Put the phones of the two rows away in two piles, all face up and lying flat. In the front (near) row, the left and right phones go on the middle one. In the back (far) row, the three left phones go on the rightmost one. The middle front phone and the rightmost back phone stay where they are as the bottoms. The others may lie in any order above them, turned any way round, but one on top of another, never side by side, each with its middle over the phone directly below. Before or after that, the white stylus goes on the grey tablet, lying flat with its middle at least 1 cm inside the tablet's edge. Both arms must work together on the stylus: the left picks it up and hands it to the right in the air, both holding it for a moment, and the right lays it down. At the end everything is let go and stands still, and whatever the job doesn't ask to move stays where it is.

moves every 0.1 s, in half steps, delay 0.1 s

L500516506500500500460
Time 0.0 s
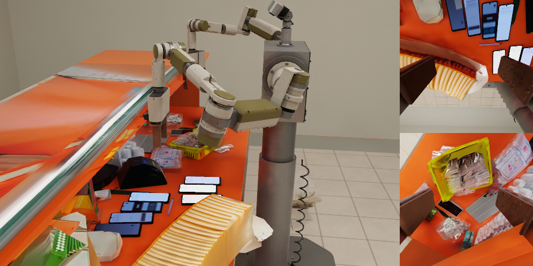C520 R491636794501600501424501435084 L467636605499600499513501599084

L502536512500500500460
L506568523499500498460
L506594532499502498472
L510608537502502499488
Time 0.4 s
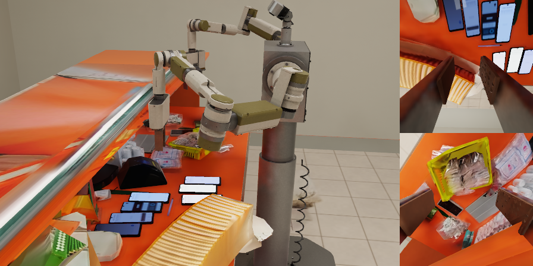C520 R491636794501600501424501435084 L466646608499600499512501599029

L511616541
L511616541499490498500
L511612541499478498500
L512596536501460497500
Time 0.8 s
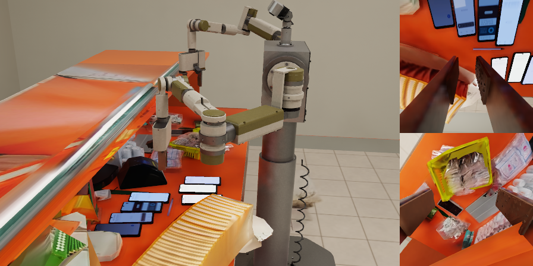C520 R491636794501600501424501435084 L468669616498600500505500600022

L513578532501446497500
L509562529499440498500
L508550525499436498500
L506546525500432500500
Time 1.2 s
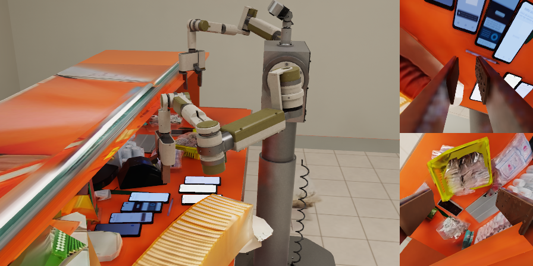C520 R491636794501600501424501435084 L469684623499600500463500593021

L508544525500432500500
L508546525499432498500
L507546523499432498500
L507546523500434500500
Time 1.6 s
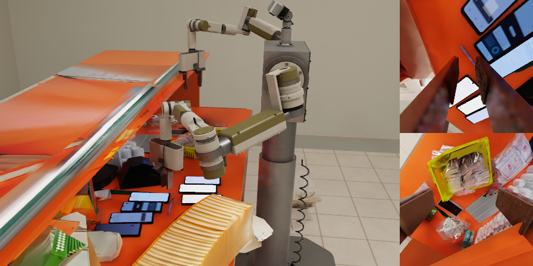C520 R491636794501600501424501435084 L469691627499600499424500565021

L507544523500436500500
L509546520501446497500
L508546516501456497500
L506556511500472500500
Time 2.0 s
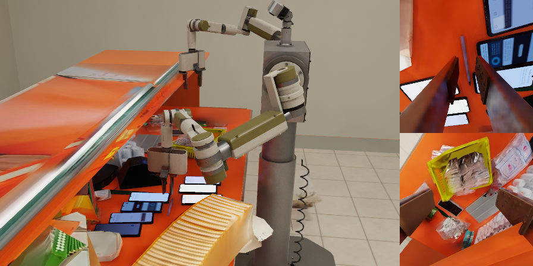C520 R491636794501600501424501435084 L470701632500600500402500518021

L506568506500488500500
L508556504
L507536502
L505520503
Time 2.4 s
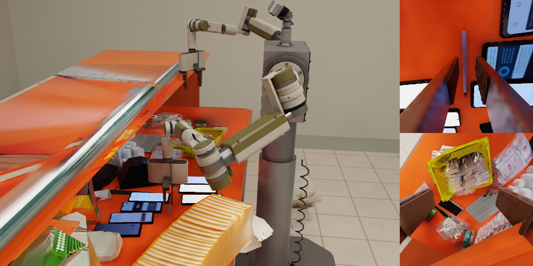C520 R491636794501600501424501435084 L470712633500600500400500507021

L504508501
L504502501
L504504501
L503504501
L503504501
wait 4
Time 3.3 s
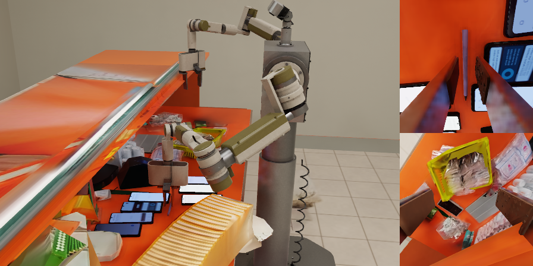C520 R491636794501600501424501435084 L470714633500600500400500508021

L503510503
L506522506
L506524504
L503520501
L502510499
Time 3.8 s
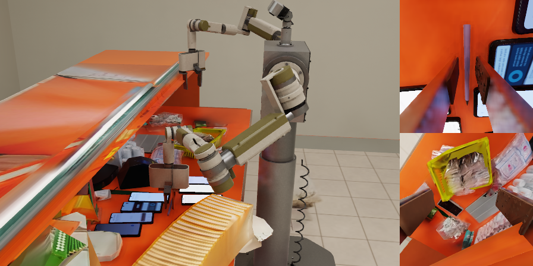C520 R491636794501600501424501435084 L471717634500600500400500508021

hold
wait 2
L500502500
L500504500
L500506500
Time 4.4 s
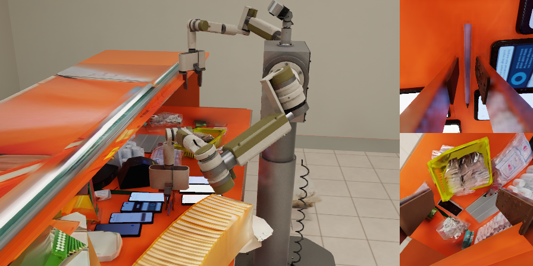C520 R491636794501600501424501435084 L471719634500600500400500508021

L500506500
L500506500
L500504500
L500504500
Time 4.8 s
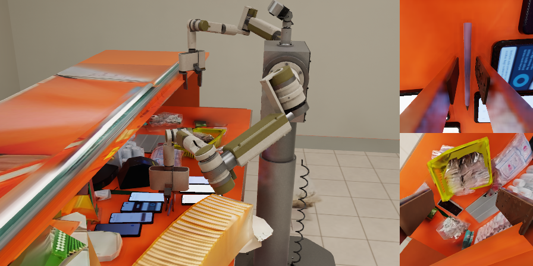C520 R491636794501600501424501435084 L471720634500600500400500508021

L500504500
L500500500
hold
L500500500
L500498500
L500496500
hold
R503502497500490500460 L500498500500500500479
R507502496500480500460 L500498500500500500479
R514504491501462502470 L500484500500500500493
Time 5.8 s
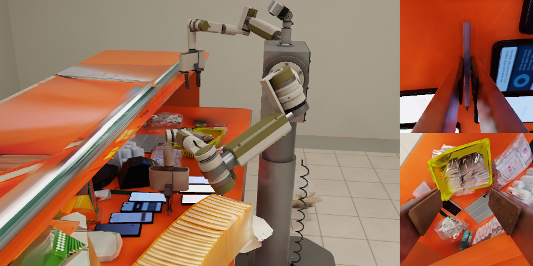C520 R492636794501600501426501433064 L471720634500600500400500508008

R519506487499446503485 L500470500500500500493
R521506487498448501494 L501450504500502500493
R519508487500454500500 L502438508
R512520479501462502500 L503440522501510502493
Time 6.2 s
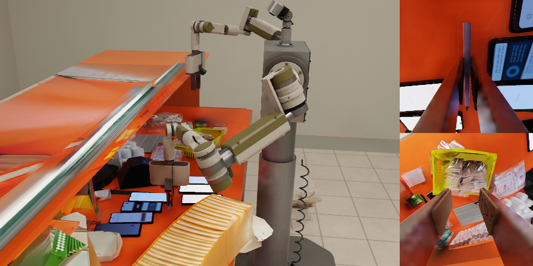C520 R496638791500600501458501409035 L472712635501600500400501509008

R506530473499468503500 L507448534501516502493
R499548465500476500500 L514458548500520500493
R493562458500486500500 L517466558500524500493
R490582444499486498500 L522466573500530500493
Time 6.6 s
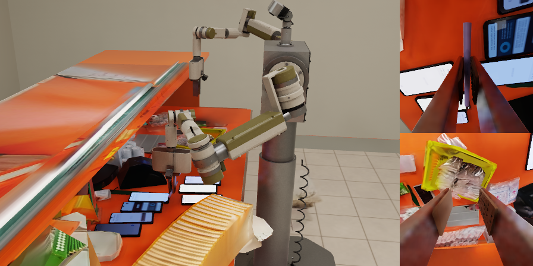C520 R496644786499600500476500403035 L473703640500600500402500518008

R486598433501482497500 L527462582500534500493
R486596425500478500500 L524462580500532500493
R485592416499476503500 L524464579500532500493
R486572412499472504500 L521470565500526500493
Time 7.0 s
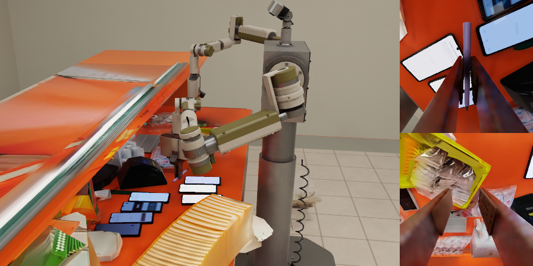C520 R492664770498600500491500400035 L480695659500600499410501544008

R485560404499466509500 L517474553500522500493
R481542399498462513500 L510482537501514502493
R481528397496460514500 L507490523501508502493
R481522391495458516500 L504496511
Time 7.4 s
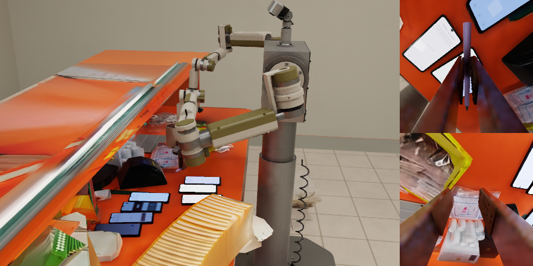C520 R488675750490599497517499402035 L483690668500600500417500556008

R485520389495458516500 L501498504
R494516386493460517500
R502512386489460518500
R515508386487462519500
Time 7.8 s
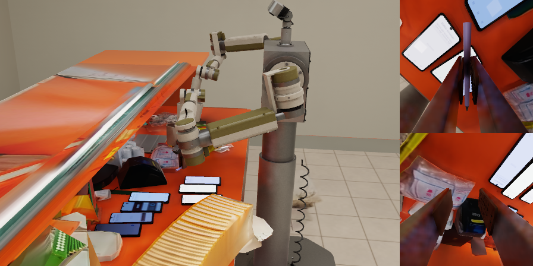C520 R484679726479597488546499411035 L483690669500600500418500557008

R523504385485464520500
R528502386483466518500
R527502390483466518500
R524502408486470515500
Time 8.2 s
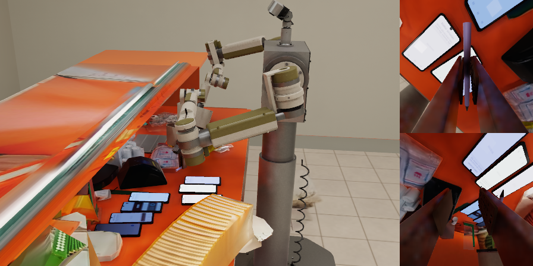C520 R488679702470591470569499427035 L483690669500600500418500557008

R522502421489476512500
R513510437490482509500
R507518445492486507500
R497530459497494503500
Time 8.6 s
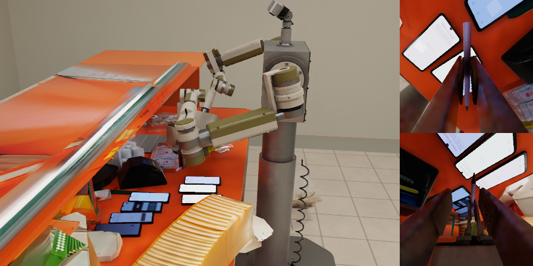C520 R491680686468585458580500440035 L483690669500600500418500557008

R491542467498498501500
R492536475
R494528483
R497514490
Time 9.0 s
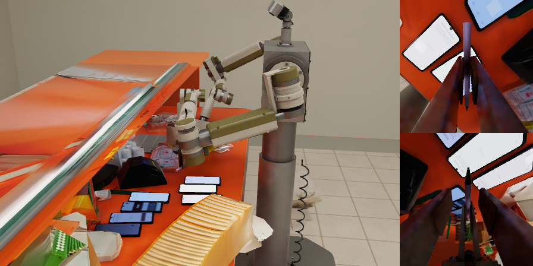C520 R490688680468584456581500442035 L483690669500600500418500557008

hold
hold
hold
R504500499500500500466
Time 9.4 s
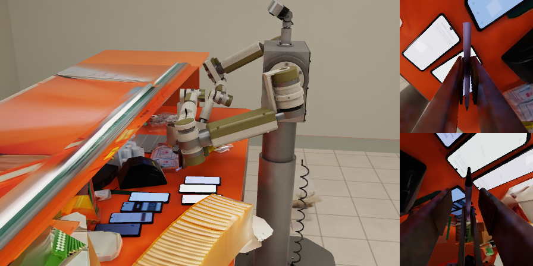C520 R489689680468584456581500442035 L483690669500600500418500557008

R505500496500500500466
R505500496500500500487
R502500499500500500494
R500500500500500500494
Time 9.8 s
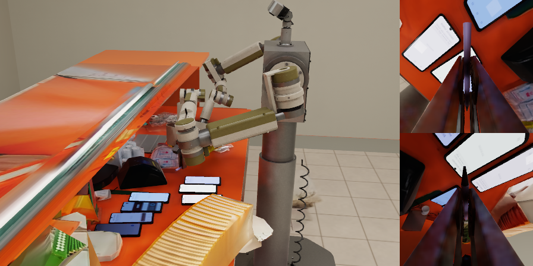C520 R490689679468584456581500442007 L483690669500600500418500557008

R500500500500500500494
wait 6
L500500500500500500540
L500500500500500500540
L500500500500502500540
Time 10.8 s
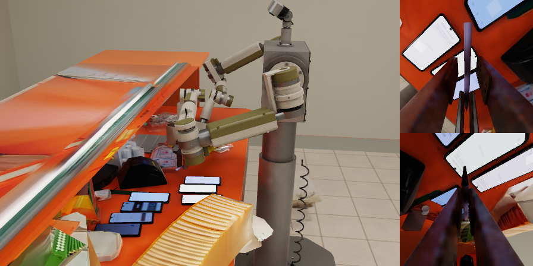C520 R490689679468584456581500442007 L483690669500600500417500556024

L500500500500500500537
L500500500500500500525
L500500500500500500506
hold
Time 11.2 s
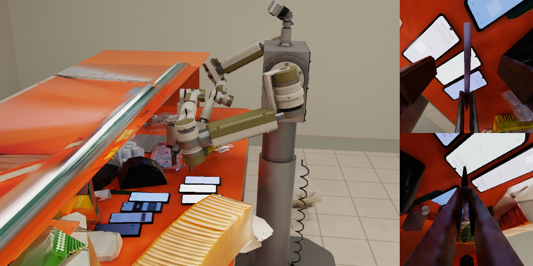C520 R490689679468584456581500442007 L483690669500600500418500557083

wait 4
R507502515 L496488495
R516504530 L494478489
R509504546504506499494 L498486486500508500500
R500504552503510497494 L504498486500516500500
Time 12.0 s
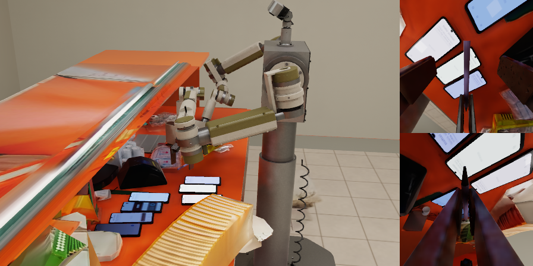C520 R492689683468584456581500441007 L482688668500600500418500557083

R483500564504514494494 L515514480500528500500
R470500575508518491494 L525526475500536500500
R457498594510524491494 L532534470499544498500
R452496610511530490494 L534538470499550498500
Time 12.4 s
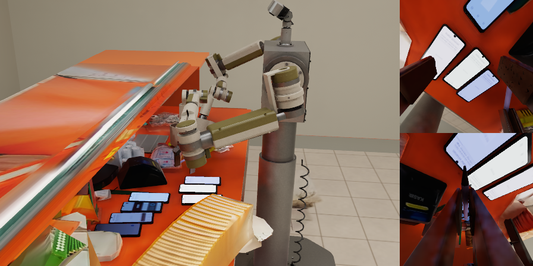C520 R489689694468587462575499434007 L485690664499600500431500572083

R451498619512530492494 L536540467500550500500
R453498621508530493494 L537540467500550500500
R456504624505530496494 L537540467499548498500
R459508625504528499494 L536540467499546498500
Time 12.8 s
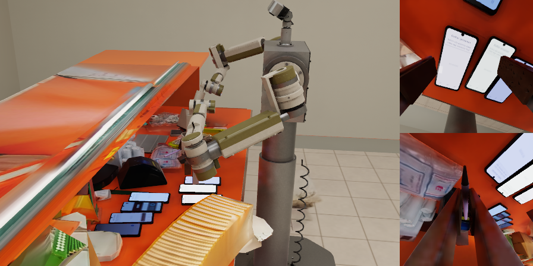C520 R480689718467591476559500419007 L492698658499600500464500593083

R468512626503526501494 L531544473500540500500
R472514627499526504494 L525548479500532500500
R474516631498526507494 L518552486499518498500
R474518633498526507494 L510554492499508498500
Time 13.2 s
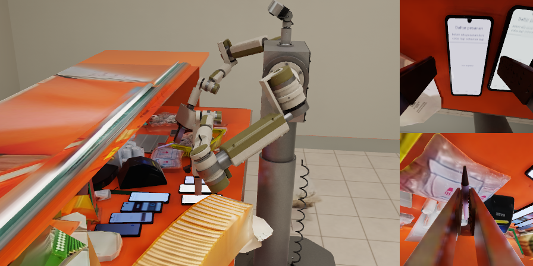C520 R471692748461591484540501408007 L499708652499600499496501600083

R476520632498526507494 L503542497
R476520632498526507494 L501530497
R476522632498526507494 L502516499
R475524630499528509494 L502506499
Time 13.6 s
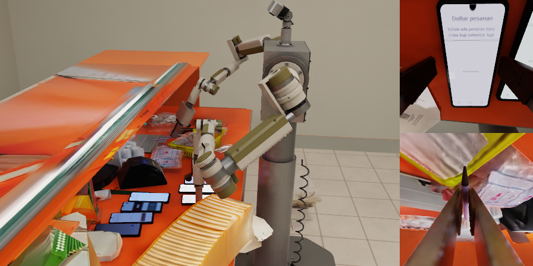C520 R466695774453588490522500402007 L500716651500600499498501600083

R475526628499530511494
R475530624501530510494
R479528608501526510494
R480526593501522508494
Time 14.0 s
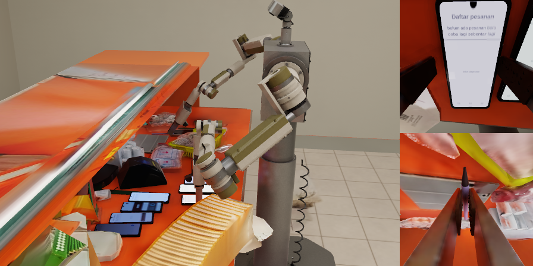C520 R460700798446584499503500400007 L500716651500600499498501600083

R475526578500518506494
R469524565499514504494
R457526548499508498494
R445526537500504494494
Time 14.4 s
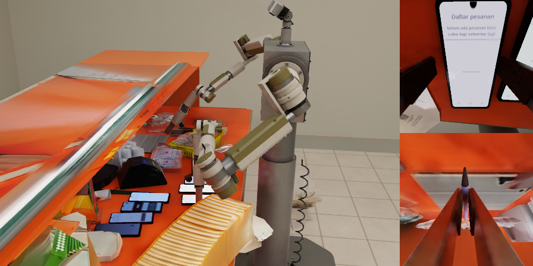C520 R455705815442581506489500401007 L500716651500600499498501600083

R450520521
R460520513499500498494
R477524506
R489524504
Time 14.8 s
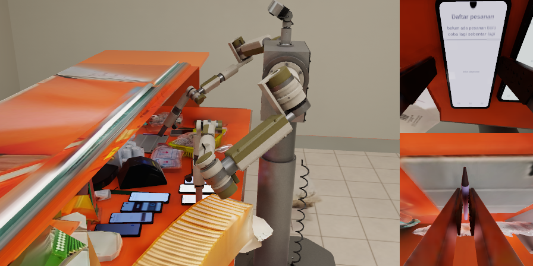C520 R445710821445583507487500401007 L500716651500600499498501600083

R498514501
R502504499
hold
hold
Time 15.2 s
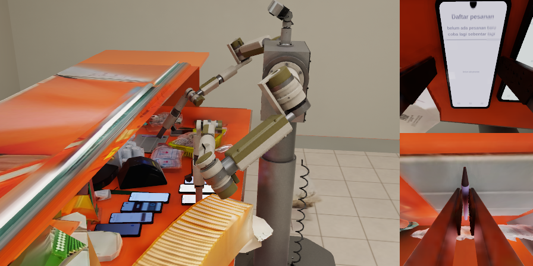C520 R444713822445583507487500401007 L500716651500600499498501600083

R500502500
R498504501
R500506500
R500506500
R500506500
R500504500
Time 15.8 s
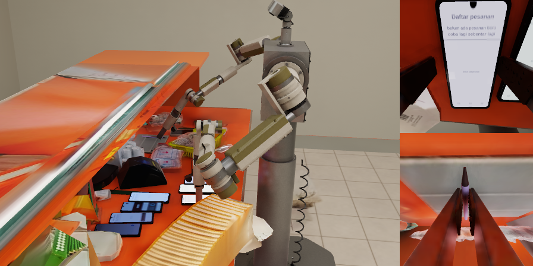C520 R444714821445583507488500401007 L500716651500600499498501600083

R499504498
R500506500
R500506500
R500504500
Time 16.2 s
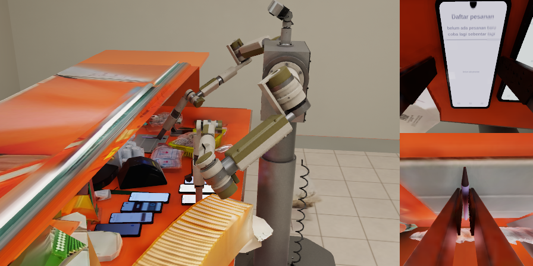C520 R444715821445583507488500401007 L500716651500600499498501600083

R499504498
R500506500
R500506500
hold
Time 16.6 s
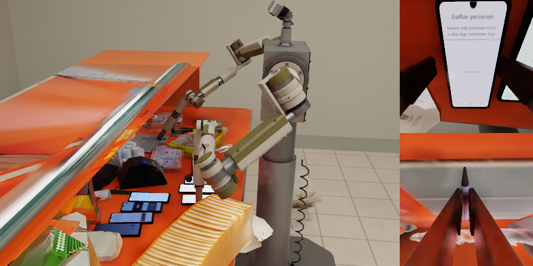C520 R444716821445583507488500401007 L500716651500600499498501600083

hold
R500500500
hold
hold
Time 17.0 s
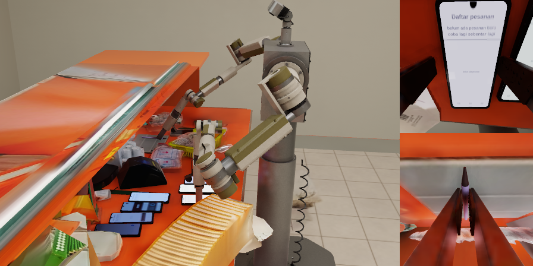C520 R444715821445583507488500401007 L500716651500600499498501600083

hold
hold
R500500500501500502533 L498492501
R500500500501500502533 L494486502
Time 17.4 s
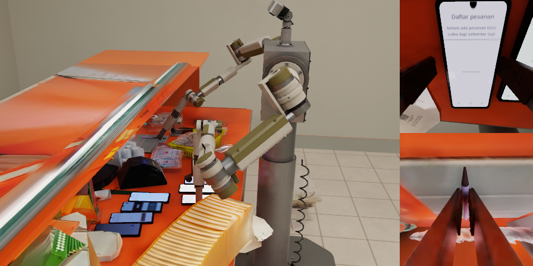C520 R443715821445583507488500401015 L500716651500600499498501600083

R500500500500500500517 L482490504
L472496505
L470500504
L472502503
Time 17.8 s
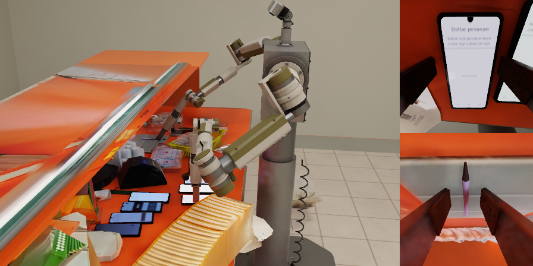C520 R443715821445583507488500401040 L497715651500600499498501600083

L482508502501498502500
L492514501
L498508501
hold
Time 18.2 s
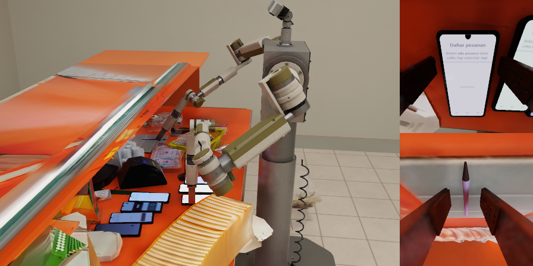C520 R443715821445583507488500401040 L492716652499600500497500600083

hold
hold
L497506499
L496514499
L498514501
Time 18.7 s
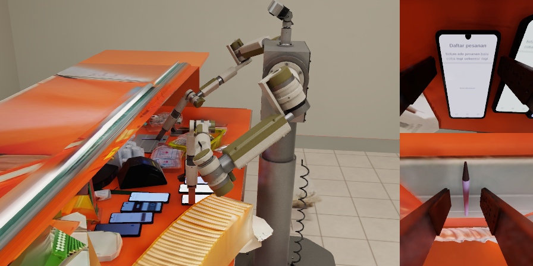C520 R443715821445583507488500401040 L492717652499600500497500600083

L500512500
L500508500
hold
hold
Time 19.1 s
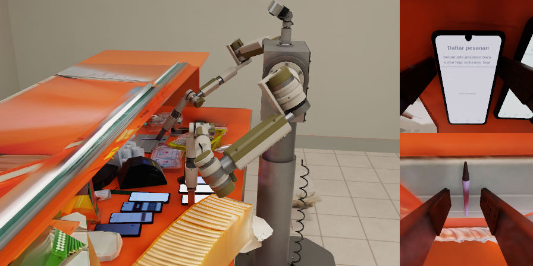C520 R443715821445583507488500401040 L492719652499600500497500600083

hold
R502486499 L500500500500500500460
R502472499 L500500500500500500460
R510464499 L500486500500500500460
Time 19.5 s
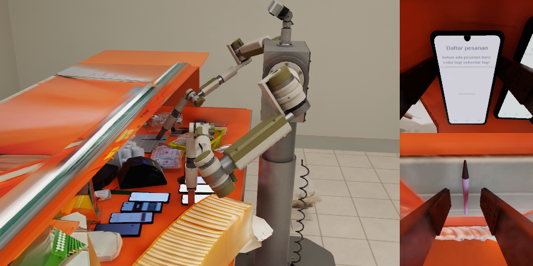C520 R444713821444583507488500401040 L492719652499600500497500600080

R518464498501500504500 L498472501500500500460
R537472496502500508500 L496470512500500500460
R551480494502500512500 L494476521
R561484493502500512500 L490486539500504500490
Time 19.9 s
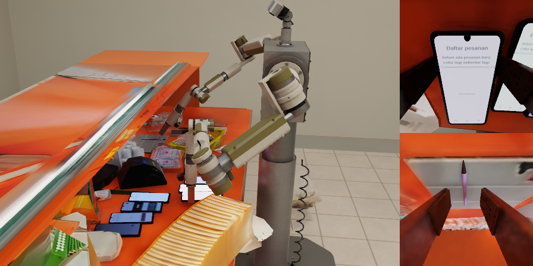C520 R449706820441580507488500401040 L492715653500600499497501600080

R565484493502500512500 L488496552
R549488496503500510500 L485498570502506499490
R534494500502500506500 L483498582502508499490
R515498499 L485498568500506500490
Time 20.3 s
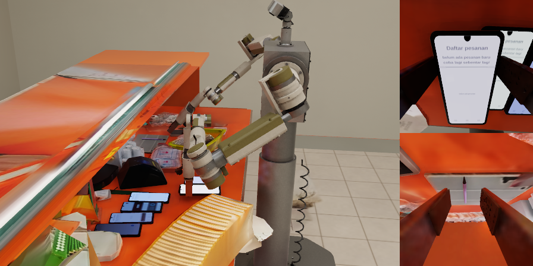C520 R459703818435575509487500401040 L490714663500600499500501600080

R504502501 L489500550
L496506533500504500490
L497514516
L500516506
